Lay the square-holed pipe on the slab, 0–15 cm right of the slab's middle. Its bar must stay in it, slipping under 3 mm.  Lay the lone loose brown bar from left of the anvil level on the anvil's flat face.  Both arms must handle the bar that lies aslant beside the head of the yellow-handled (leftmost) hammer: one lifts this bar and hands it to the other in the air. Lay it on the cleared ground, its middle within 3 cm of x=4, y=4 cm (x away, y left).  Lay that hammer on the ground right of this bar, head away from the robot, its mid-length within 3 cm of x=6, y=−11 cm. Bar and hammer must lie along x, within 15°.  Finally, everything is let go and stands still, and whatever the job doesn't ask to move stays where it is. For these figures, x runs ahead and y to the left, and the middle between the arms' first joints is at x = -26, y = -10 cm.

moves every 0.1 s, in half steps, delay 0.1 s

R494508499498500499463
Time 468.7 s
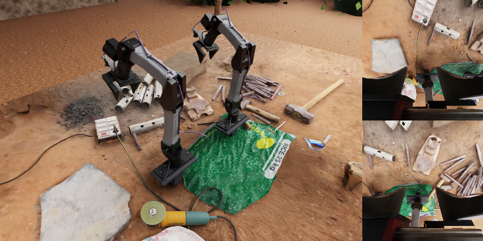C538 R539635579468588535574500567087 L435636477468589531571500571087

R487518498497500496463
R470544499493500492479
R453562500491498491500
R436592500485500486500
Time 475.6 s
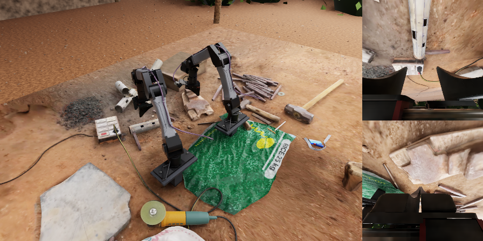C538 R533709592500600498499502600000 L438706536499600499544500410087

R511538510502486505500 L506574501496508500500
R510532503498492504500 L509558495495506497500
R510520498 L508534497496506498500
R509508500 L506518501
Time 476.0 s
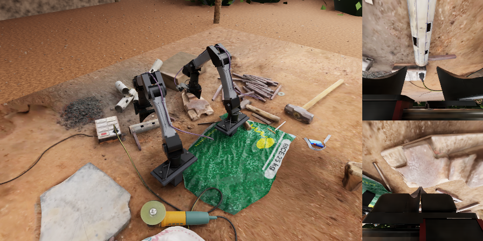C538 R533715593498600499493501600000 L438715536499600498543499410087

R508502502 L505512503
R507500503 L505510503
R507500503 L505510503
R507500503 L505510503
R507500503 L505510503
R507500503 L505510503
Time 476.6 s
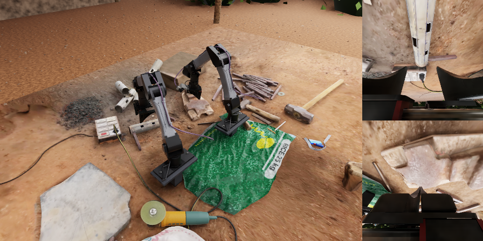C538 R534715593498600499493501600000 L438715536499600498542499409087

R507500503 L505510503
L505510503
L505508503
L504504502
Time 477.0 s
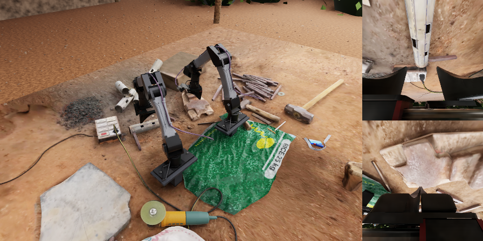C538 R534715593498600498493502600000 L439717536499600498541498409087

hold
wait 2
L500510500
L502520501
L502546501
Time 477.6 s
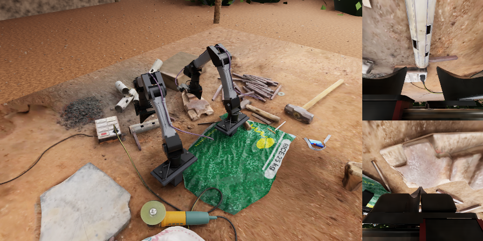C538 R534715593497600498493502600000 L438717537499600499541499409087

L503564499496502498500
L504570495
L504564495
L504556497
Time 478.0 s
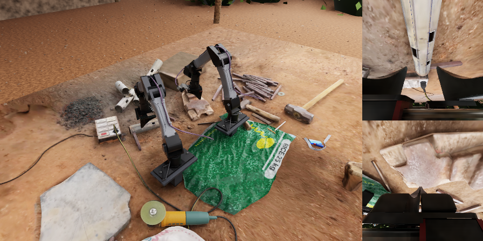C538 R534715593497600498493502600000 L439729537499600498540498409087

L501554498
L503546495
L503540493
L503522495
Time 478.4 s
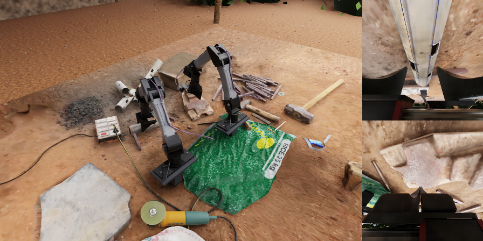C538 R534715593497600498493502600000 L439737536499600497540498408087

L501508498
L500500500500500500460
L500500500500500500460
L500500500500500500460
